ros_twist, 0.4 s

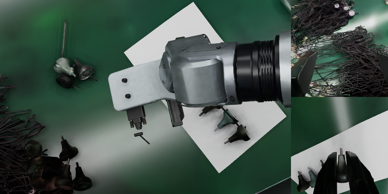R 233 -123 54, -1 5 -100, 99 -12 -2, 10. L 221 288 191, 77 -29 -57, -34 -94 2, 82. Camera 150 -43 717, 13 -6 -99, -30 -95 2

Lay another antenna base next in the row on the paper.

right_twist: {linear: {x: -0.014, y: -0.063, z: -0.001}, angular: {x: 0.22, y: 0.02, z: 0.67}}
right_gripper: {position: 0.000}
left_twist: {linear: {x: 0.000, y: 0.000, z: 0.000}, angular: {x: 0.00, y: 0.00, z: 0.00}}
left_gripper: {position: 0.082}
